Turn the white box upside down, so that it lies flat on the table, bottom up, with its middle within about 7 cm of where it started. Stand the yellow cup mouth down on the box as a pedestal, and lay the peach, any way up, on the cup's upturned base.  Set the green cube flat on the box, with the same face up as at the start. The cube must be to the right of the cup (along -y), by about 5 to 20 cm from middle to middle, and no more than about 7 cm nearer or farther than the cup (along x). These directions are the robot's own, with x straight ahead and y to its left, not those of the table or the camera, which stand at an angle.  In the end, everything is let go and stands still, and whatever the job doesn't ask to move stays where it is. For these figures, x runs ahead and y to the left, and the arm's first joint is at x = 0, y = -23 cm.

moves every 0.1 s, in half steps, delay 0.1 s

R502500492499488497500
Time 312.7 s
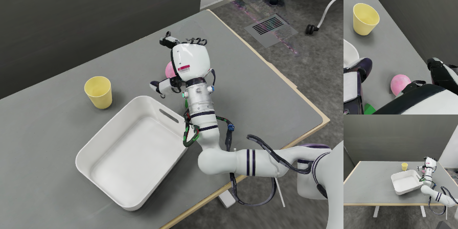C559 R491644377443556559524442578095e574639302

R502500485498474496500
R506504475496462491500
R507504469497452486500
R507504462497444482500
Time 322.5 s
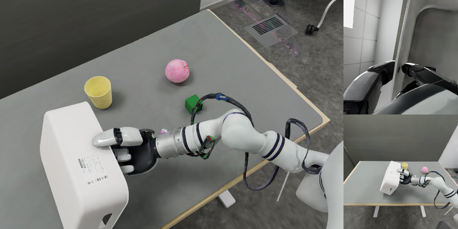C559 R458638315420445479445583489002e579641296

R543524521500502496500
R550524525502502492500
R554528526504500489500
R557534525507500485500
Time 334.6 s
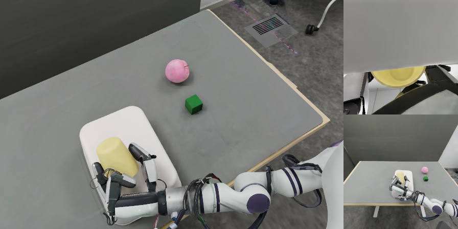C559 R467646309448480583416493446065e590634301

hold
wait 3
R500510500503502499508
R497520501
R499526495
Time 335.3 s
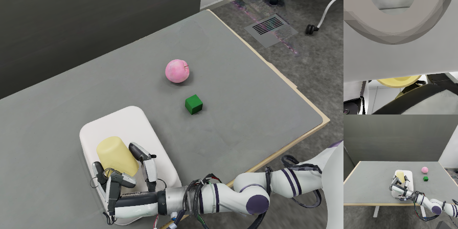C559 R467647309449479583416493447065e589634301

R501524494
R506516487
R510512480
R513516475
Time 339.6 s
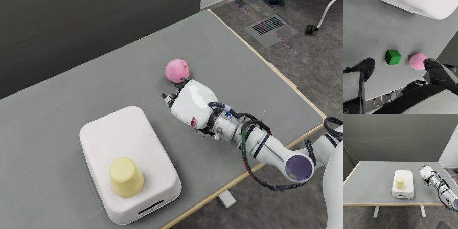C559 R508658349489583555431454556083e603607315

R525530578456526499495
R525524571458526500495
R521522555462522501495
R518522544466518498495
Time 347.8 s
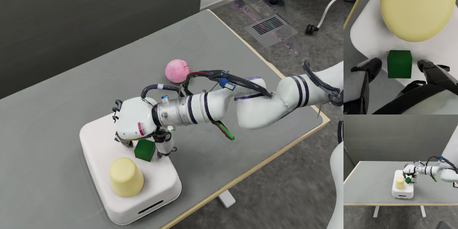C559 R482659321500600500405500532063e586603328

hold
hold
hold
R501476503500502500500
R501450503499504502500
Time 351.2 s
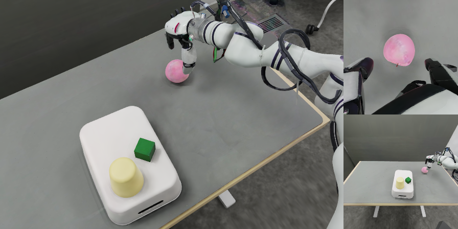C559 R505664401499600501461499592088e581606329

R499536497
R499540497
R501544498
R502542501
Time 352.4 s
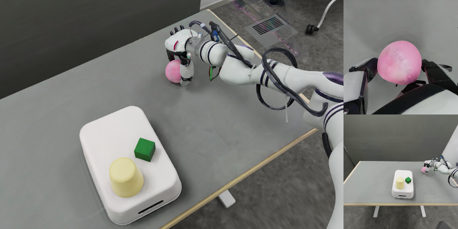C559 R505679400500600500462500592069e577614327

R500500500500500500493
R498500499500498500493
hold
hold
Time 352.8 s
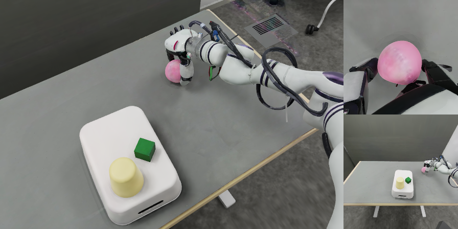C559 R505679400500600500461500592068e577614327

hold
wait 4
R501472498501498498490
R499446497501496498490
R487418478501488498490
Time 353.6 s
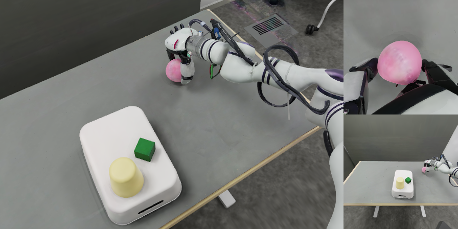C559 R505676400501600500460500592068e579611327

R482408456500482496490
R466410428499474497490
R458418407498470496490
R454430391497470498490
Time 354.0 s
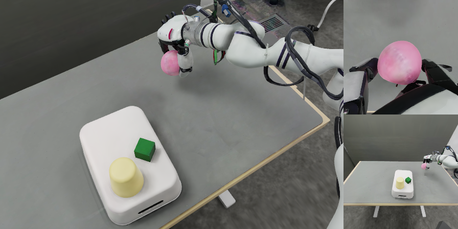C559 R501659389504600501447501585068e584602330

R453436388498470499490
R457442385499470497490
R458444384498470499490
R458446384497468501490
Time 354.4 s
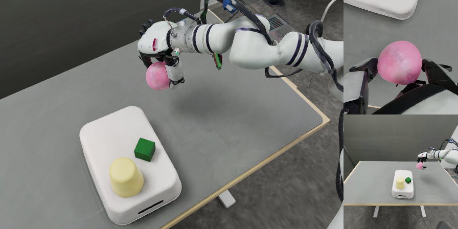C559 R491645363506600500428504569068e584597331

R458444384496466502490
R456444380498466503490
R457446378500466504490
R457452378499466506490
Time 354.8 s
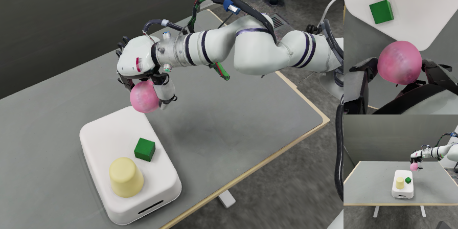C559 R484636342505600500415504552068e581595332

R458454379499464506490
R463460387499466506490
R465464395499468506490e445510506
R472476411500472504490e450512502
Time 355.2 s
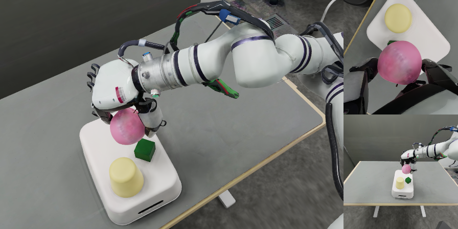C559 R475628316502600500404502528068e571596334

R476484420500474504490
R485506447501480503490
R492524467500486500490
R498522485499494497490
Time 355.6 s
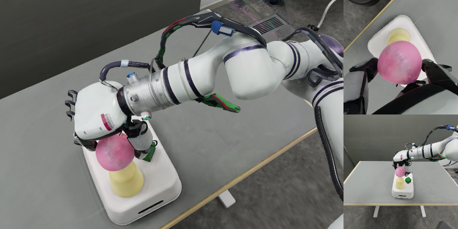C559 R472627305499600500401499514068e565598334

R500508493
hold
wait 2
R501506498
R501512498
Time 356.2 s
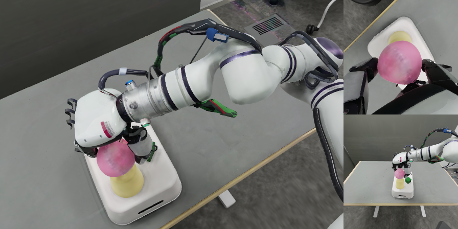C559 R472629304500600500401500513068e564599334

R501516498
R501518498501500503490
R501516498
R501512498
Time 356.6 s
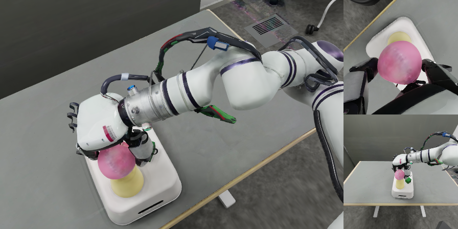C559 R472632303499600500401499513068e566601334

R500510500
R500508500
R502506501500500500514
R500504500500500500505
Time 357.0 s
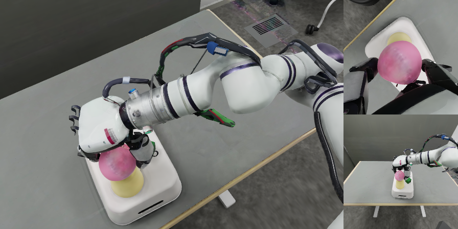C559 R472634303499600500401499513069e567602333

R500500500500500500524
R500498500500500500524
R500498500500500500518
R500498500500500500512
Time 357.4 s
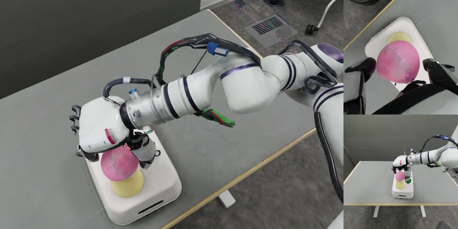C559 R472634304499600500401499513082e567602333

R501498498500500500508
R501498498500500500506
R500500500500500500505
hold
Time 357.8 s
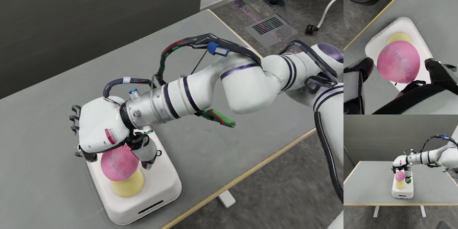C559 R472634303499600500401499513088e566601333

hold
R500484500
R500470500
R497450501
R497440501
R508436507
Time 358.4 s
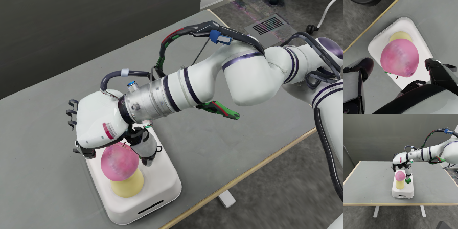C559 R472626303500600500401500513088e565597334

R520438514
R528452519
R532462521
R531474519
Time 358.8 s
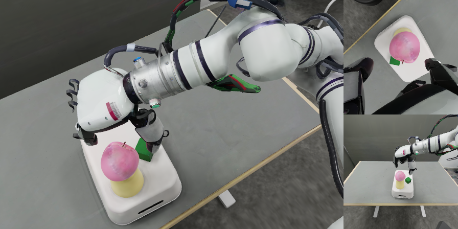C559 R477617305499600500401499512088e566593335

R526480518
R515490509
R504494505
hold
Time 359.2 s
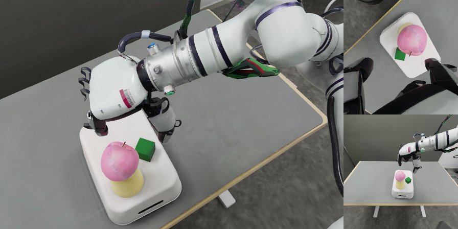C559 R481614308499600500401499513088e571591335

hold
hold
hold
hold
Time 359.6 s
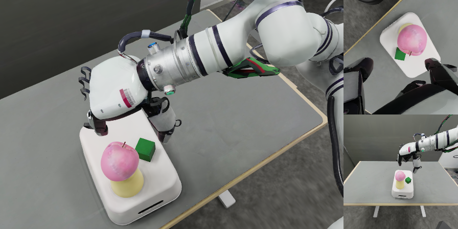C559 R481614308499600500401499513088e571591335

hold
hold
hold
hold
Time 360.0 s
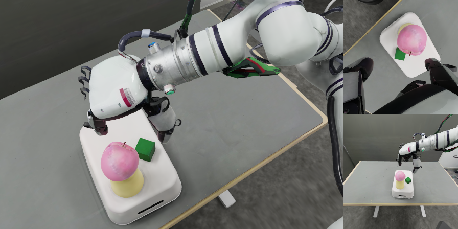C559 R481614308499600500401499513088e571591335

hold
hold
hold
hold
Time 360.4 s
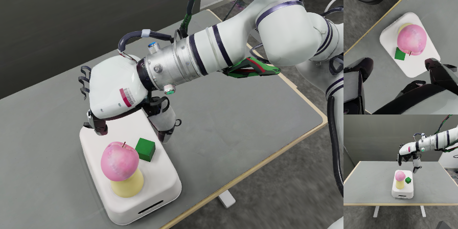C559 R481614308499600500401499513088e571591335

done
